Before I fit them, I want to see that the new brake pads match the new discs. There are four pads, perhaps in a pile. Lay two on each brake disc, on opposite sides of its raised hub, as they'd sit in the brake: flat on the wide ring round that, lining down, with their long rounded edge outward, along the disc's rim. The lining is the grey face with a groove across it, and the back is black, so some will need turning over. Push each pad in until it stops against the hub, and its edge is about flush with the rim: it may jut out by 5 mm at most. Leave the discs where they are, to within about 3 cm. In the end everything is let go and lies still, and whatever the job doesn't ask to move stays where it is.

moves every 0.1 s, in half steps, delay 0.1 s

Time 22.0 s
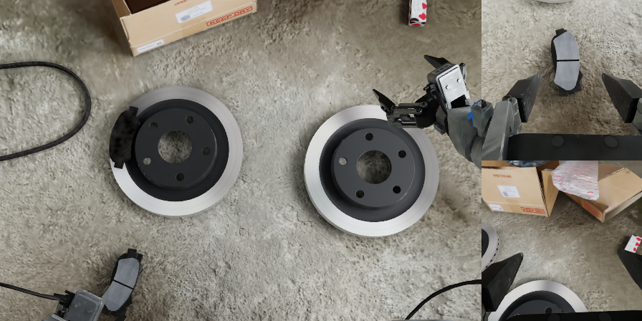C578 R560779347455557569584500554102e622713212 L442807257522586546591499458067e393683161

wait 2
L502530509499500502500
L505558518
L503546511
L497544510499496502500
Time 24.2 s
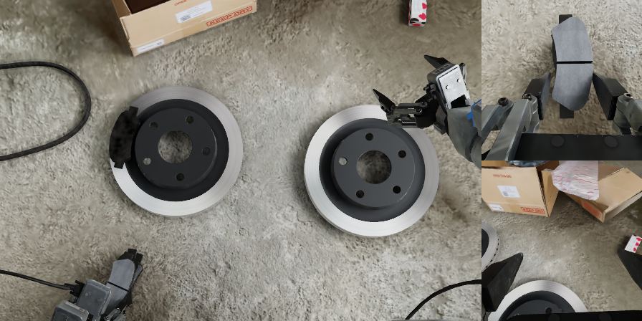C578 R560779347455557569584500554102e622713212 L442815261520587545591500459045e399694162

L506478510
L505496504
L503496505
L503496505
L503496505
L503496505
L503496505
L501498502
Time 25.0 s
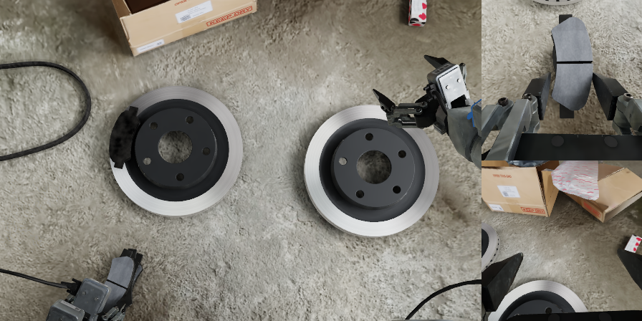C578 R560779347455557569584500554102e622713212 L443811262521587545591500459045e397690162

hold
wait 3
R493482496494490513467 L506476508502500484490
R483466493489482524467 L512452518505502468490
R483462495487482523476 L504446530507504467490
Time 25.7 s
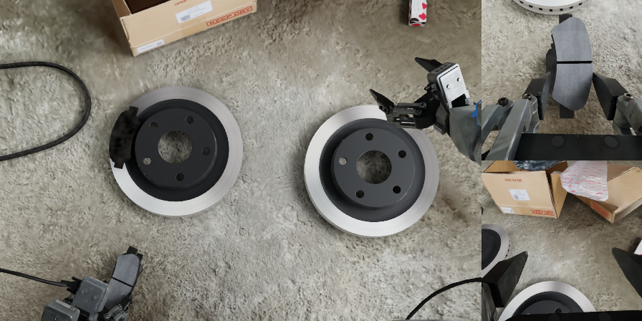C578 R557776346448556565581508559084e624712213 L446807263529583547590492458045e396688162

R468468489487480525493 L509450536507504467490
R458474486489480526500 L515454542507502469490
R457480484487484523500 L514456547506502472490
R464488486491488516500 L510468538503502480490
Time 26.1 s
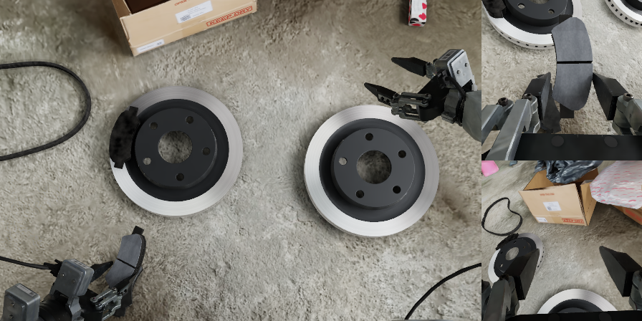C578 R551770344431550553570525567069e627711219 L450797269548573549585474455045e393685164

R461490485492488514500 L513468541505500481490
R450488480491486518500 L521462545505500476490
R446486479491486518500 L521460550505502476490
R446488479491486518500e502504530 L521462550504502478490
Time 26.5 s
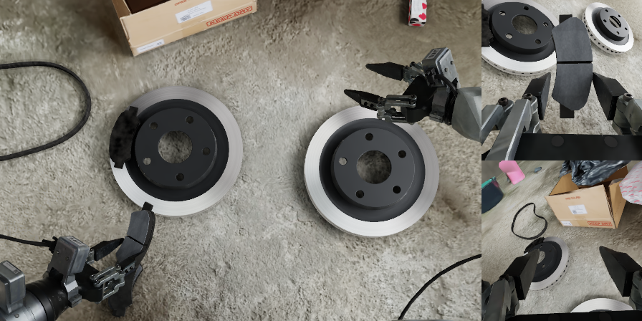C578 R541766340420543542558539571069e627712224 L455788278561561551579461453045e394690166

R442488478491486518500e500504531 L525462551504500478490
R442490478491486516500 L527460551505500476490
R463494485493492510500 L516476533502500484490
R463492485492492512500 L514478533502502486490
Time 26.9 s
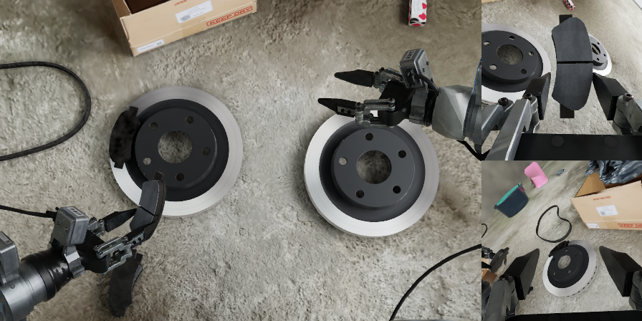C578 R528763335411534530545551574069e626714230 L461779289571547552570449450045e397699171

R450488480491488516500 L524468540502502480490
R439486479491486518500 L531456552505502474490
R462492487495492511500e495504526 L518476532502500484490
R462492487494490513500e496504528 L516478531502500484490
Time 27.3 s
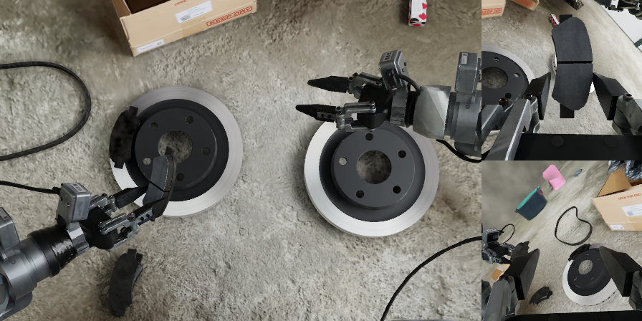C578 R520760331406526522534558574069e623717233 L466772296578537551562442448045e400705176

R452488480491486516500 L527466539502502478490
R445484481491486518500 L530458548505502476490
R447484481488486520500 L526460547505502474490
R447480483488484522500 L529458545504502470490
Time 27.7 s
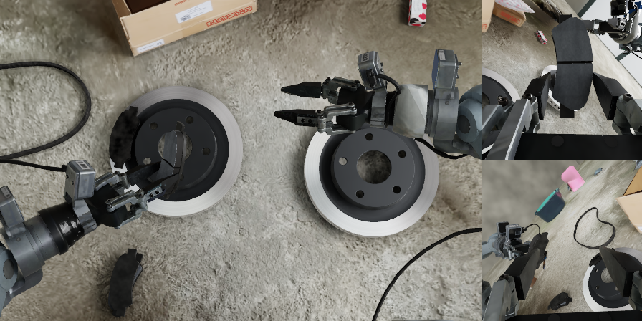C578 R509757327402515511518566573069e619720240 L472764305583522551551434445045e404712183

R460484489491486518500e479510538 L521468535503502476490
R469486491491488516500e482506541 L519472528502502478490
R473488492491486516500 L518472526503502476490
R475486493491488516500 L518474524504502478490
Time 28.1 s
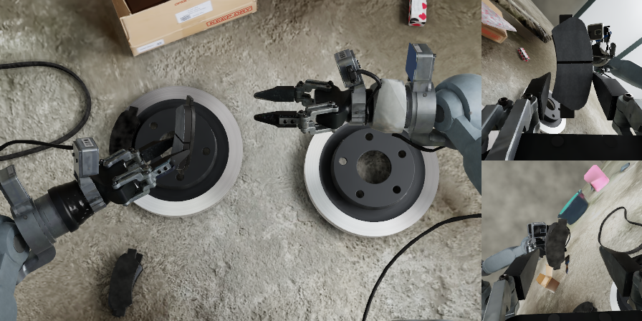C578 R501752324400501500501572569069e614723247 L477757312586505550538428442045e408718190

R482492497493492510500 L510486515502500486490
R480484497490488514500 L514472518502502478490
R474470495487482523500e470504556 L523456521505504466490
R482482499491488516500e482500543 L516472517504502478490e531524521
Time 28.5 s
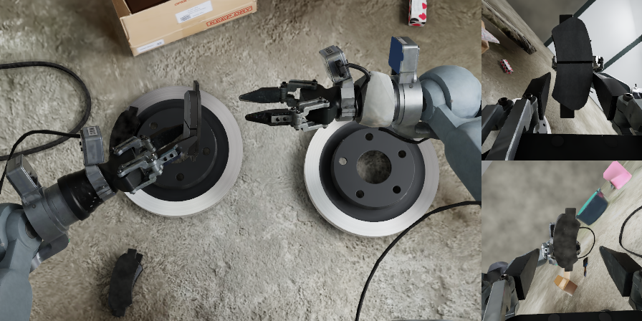C578 R496748323401488491485576563069e609725253 L481750316587489549525425439045e413723195

R496506501 L503498505
R500506500 L494502500
hold
hold
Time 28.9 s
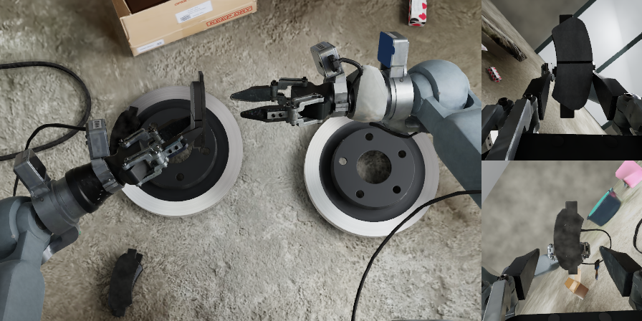C578 R495747323402484488480577561069e607725258 L483748317586484548520424438045e416725197

hold
R476496497
R452492495502502501500
R443488490
R449488490e487504509
R464492494e496498515
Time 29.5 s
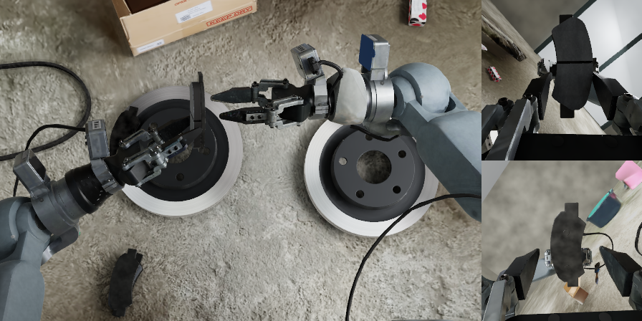C578 R488746322402484489481577561069e604727257 L483748317586484548520424438045e416725197

R472494494
R486496498
R490496499
R494498500502500501460
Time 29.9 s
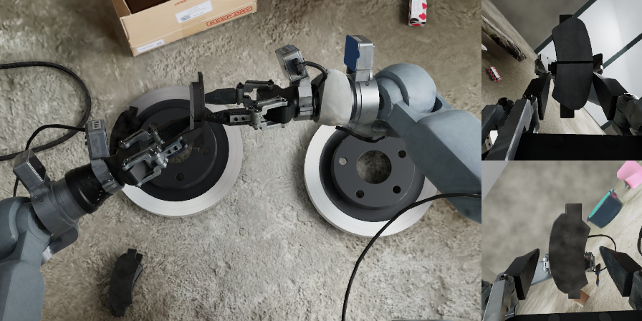C578 R482745321402484489481576562069e603727259 L483748317586484548520424438045e416725197

R496498499500500500460
R498498499500500500460e509492511
R498500499500500500460e511490513
R499500498500500500460
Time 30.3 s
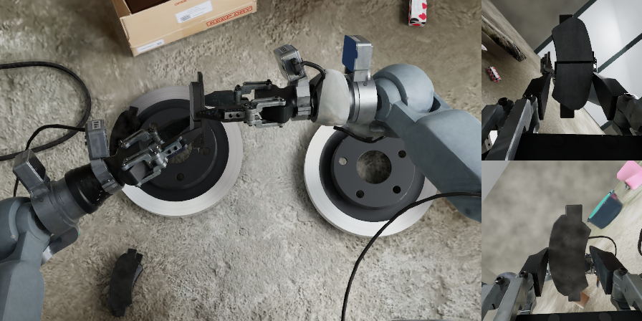C578 R481745321402484489481576562047e603726260 L482748317586483548520424438045e416725197

R499500498500500500460
L500500500500500500524
L500500500500500500524
R502500501 L489502495500500500520
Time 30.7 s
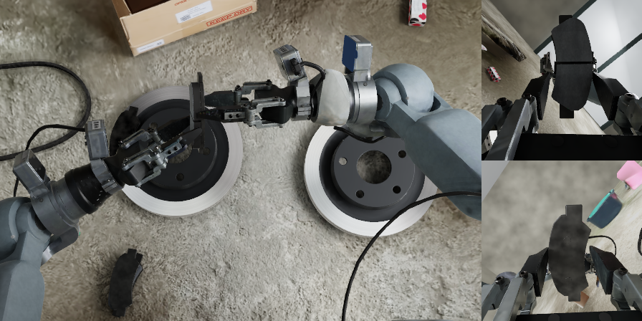C578 R481745321402484489481576562047e604726260 L482748317586483548520424438046e416725197

R508496502 L480506490500500500506
R524498505e518486511 L458512480
R536502506e524482511 L444518470e470478481
R543512502510492488490 L451524474487500515500e454462473
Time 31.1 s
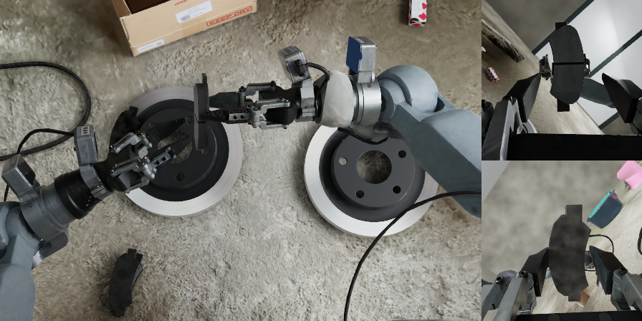C578 R484745321402484489481576562047e607724261 L477748314586482548519424437067e414723196

R542516497519486478490 L469526477477504529500
R543514495522486475490 L482514474479506531500
R543512489522484475490 L485516473481506530500
R545520481522484473490 L486524469479506530500
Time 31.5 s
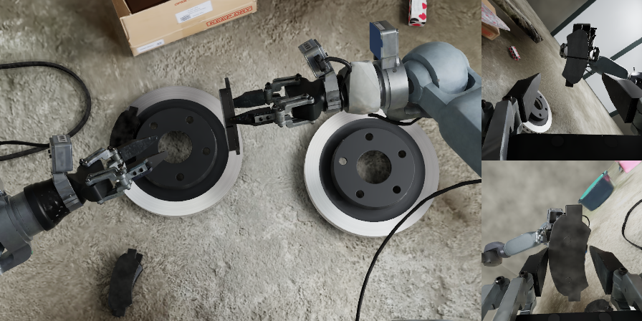C578 R493750320402502480487571569047e614717266 L469753310588505547532421448067e404714190

R547522482522484473490 L481526470479506531500
R552526479522484475490 L480530467481506532500e452440493
R554530478522484475490 L481532466481506530500e452438499
R533516484513490485490e528462512 L493524473487506517500
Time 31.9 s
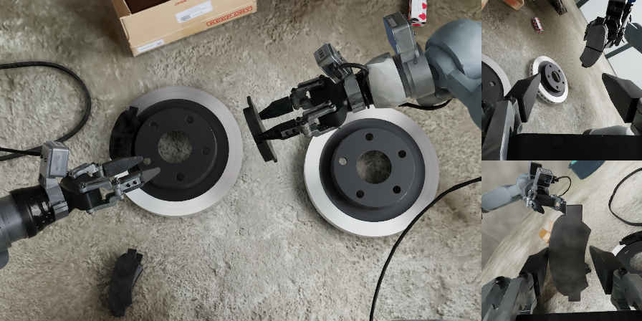C578 R504757316408525471492561579047e622708269 L465759304585532542549423459067e396704187

R531514484510492488490e526462509 L494522476487504515500
R544528477516490481490 L486536469483504522500e472458505
R543528481513490483490 L487528473488504520500e471454508
R539524480513490485490 L487532472486504519500
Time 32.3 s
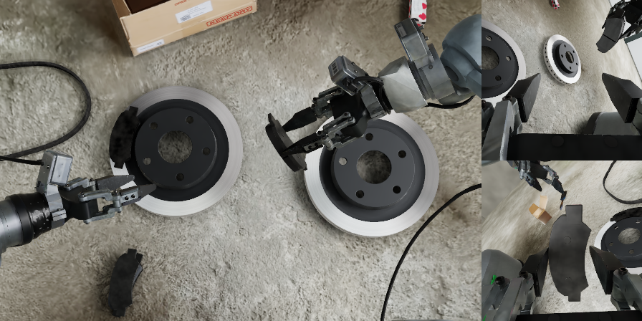C578 R513763313414540468494555584047e628700270 L462765299581547536558427465067e390697188

R547532474515488483490 L485540465484504520500
R550532477513490483490 L484534469486504519500
R546534476513490483490 L486536469486504521500e473454522
R549536474515490483490 L484538467485504523500e468442533
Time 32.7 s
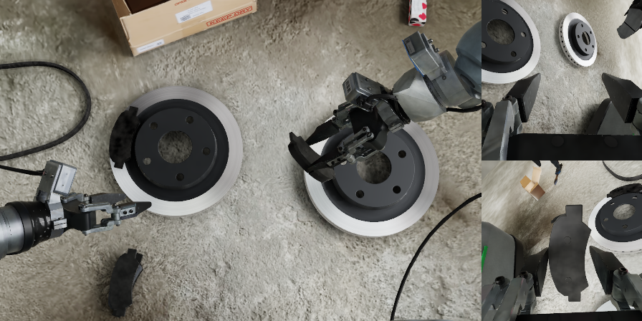C578 R523770308422553466494547588047e633694269 L459772293574561528568432471067e387691189

R549536472513490483490 L485538465486506521500
R550538470513490483490 L484540467486506521500
R549538472513490483490 L484544467484504520500
R549538472513490483490 L482540466484504520500
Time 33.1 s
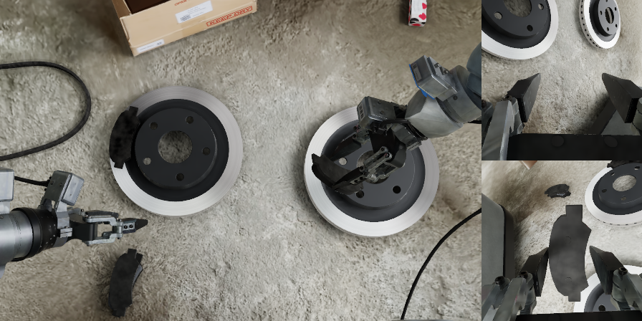C578 R533778303433566467493538592047e637688267 L455780286564574520577440476067e382681196

R547538472514488481490 L482542466483504522500
R550540470514488481490 L482544466485506525500
R543536473513490483490 L488538470486506521500
R545538473514490481490 L488538470484506520500
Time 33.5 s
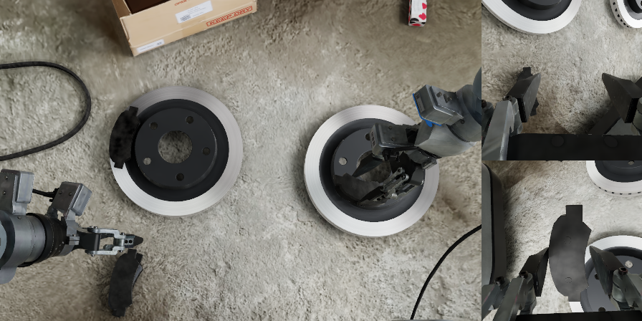C578 R544787298445578470490529595047e640682265 L452789280552585509585451481067e380674206

R545540471516488480490 L482544468483506524500
R536532475513490485490 L484534475486504521500
R537534473513490483490 L486534477485504523500
R544542477517486476490 L483544472482506528500
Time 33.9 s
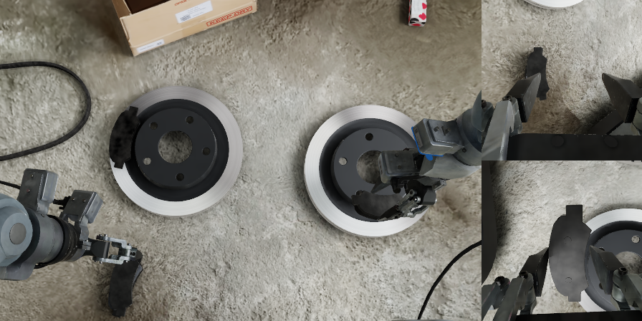C578 R552794294457587475487522597047e642679264 L450795275540591500590460483067e380670216

R529526479511490484490 L489530480486506519500e516480575
R520524479510492486490 L483528485486504521500e521486572
R531534484516488480490 L477534485482504526500
R522524481511492484490 L491526489489504518500
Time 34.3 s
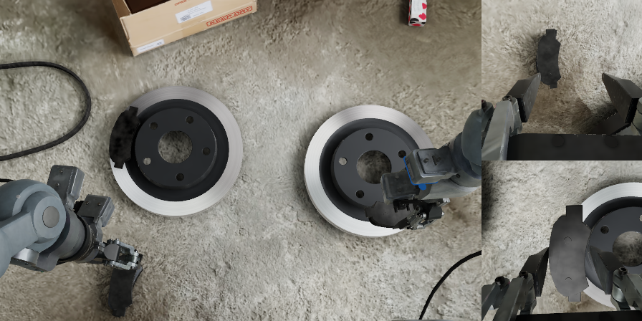C578 R559801291471594482482513597047e643678264 L448802271525596488595473485067e383667232

R509520484510492488490 L486524492489504518500
R515524492513490485490 L486524490486504521500e540490580
R512522487511492484490 L491522495488504520500e546486581
R505514491507494491490 L484516500494502515500
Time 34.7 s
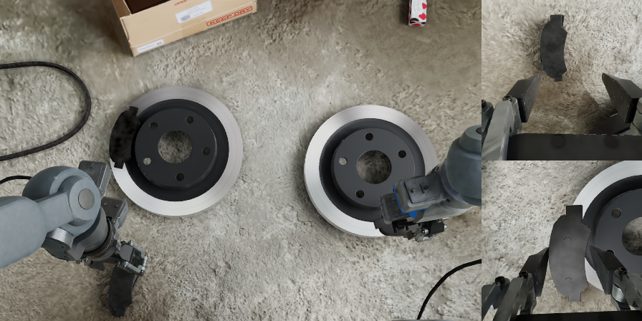C578 R565807288487599490476506597047e642680263 L448807268511597476598485484067e391668247

R501512496508494494490 L484514498494502513500
R506512502509494490490 L488512499492502512500e539486554
R502512494507496491490 L494514498493502510500e547482563
R501512496506496493490 L484512504494504513500
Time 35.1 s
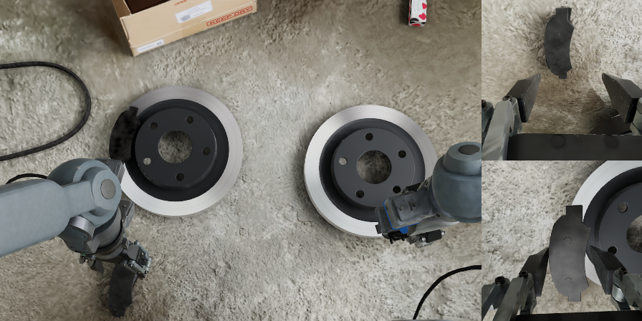C578 R566810288494600495472503596047e641684263 L447810267503596471598492484067e398667258

R505514497507494491490 L485512500492502512500
R505514497507494491490e493532479 L492512500493502510500e547492546
R499508498504498495490e496528476 L492510500496502507500e544482543
R499502496 L486504504
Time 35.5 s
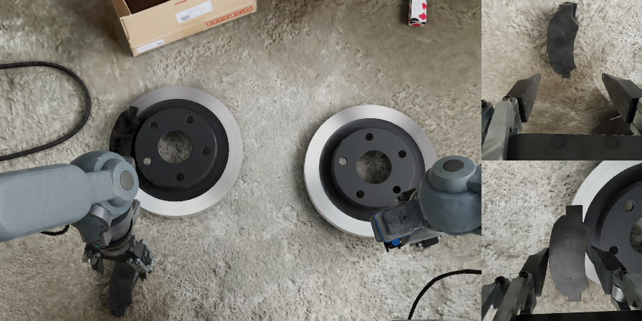C578 R567812287500600500468500595047e639688262 L447812267496594466598498483067e406665266

L486502504
R501498504e500494506 L493502502
Re500494508 L495500503
Re500494508 L496500501
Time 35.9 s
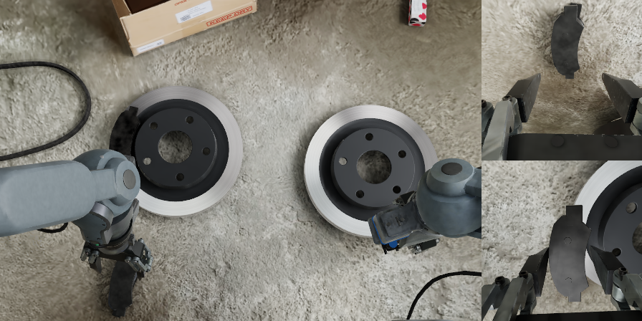C578 R567812287500600500469500595047e639691260 L446812267495594466598499482067e408664268

Re500494508
Re500494508
Re500494508
Re500494508
R491528510501498498490 L499530498
R481554517501498496490 L495560495502498501500
R485542510 L498544491
R501532502 L498538491e530518519
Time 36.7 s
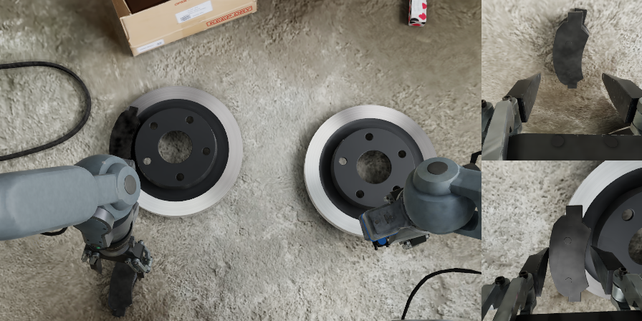C578 R564818289501600501468500595047e636696260 L445819266494594467599500483067e410669269

R506536502e489528480 L501548498e537524523
R502536499e486532475 L491548493
R504530495 L492538492
R504520499 L499526498
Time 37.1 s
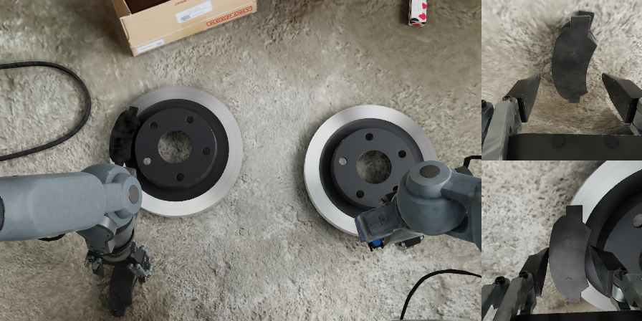C578 R564824289501600500468500595047e633701257 L444827266495594467599500483067e415673271

R503514503 L501516498
R499510502 L501508498500498500460e518500511
R500508500e496514478 L502504499498498499460e517496513
R500504500500498500514e497516474 L498502499500500500460
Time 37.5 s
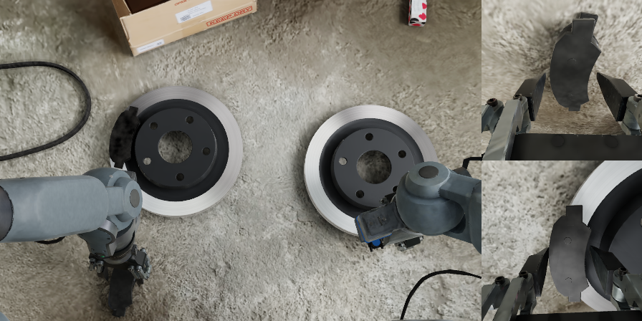C578 R564826290501600501468500595047e632702256 L444830265495594467599500484052e417676272

R499504496500500500508 L497502503500500500460
R504498499512500503505 L499492502500500500460
R507494498523500508500 L499484502502500501460
R511490491528500510500e530476429 L502462499
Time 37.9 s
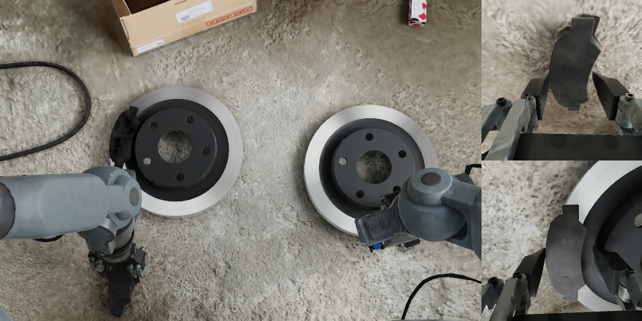C578 R564826291499600507468493594055e633703251 L444829266495594467599500484047e417674273

R511488489532500511500e527478418 L506446493e492450508
R510490486530500511500 L507432496e490438507
R510490486528500510500 L505426495
R505494505517500507500 L508454494
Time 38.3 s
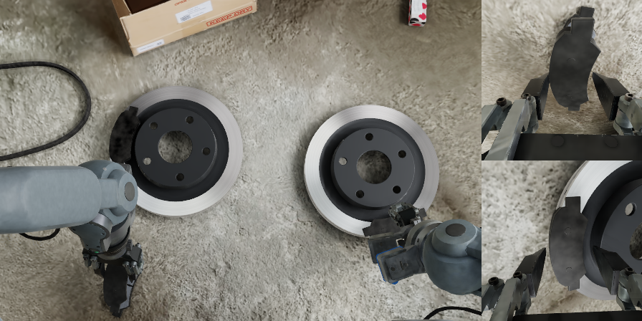C578 R566824290492595531470468590054e638698239 L443818266494595468599501484047e415665273

R498500514e492514471 L506484493
R493498531e486524475 L504498493
R495502526 L504498493
R500502523 L503500497e512494510
